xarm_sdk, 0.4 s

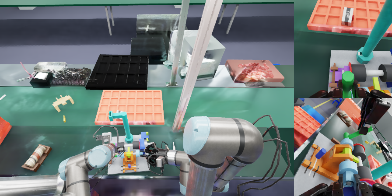R 328 57 78, 27 86 -44, 73 12 68, 23. L 320 218 136, 50 6 -87, 15 -99 2, 20. Camera -59 10 974, 68 4 -73, 5 -100 0
right.set_servo_cartesian([327.6, 56.7, 78.5, 123.0, -36.3, 141.6])
right.set_gripper_position(219)
left.set_servo_cartesian([320.0, 218.2, 135.7, 178.5, -30.0, 9.2])
left.set_gripper_position(196)

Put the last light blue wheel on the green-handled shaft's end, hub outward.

right.set_servo_cartesian([326.3, 64.6, 78.4, 122.9, -36.2, 141.7])
right.set_gripper_position(0)
left.set_gripper_position(0)
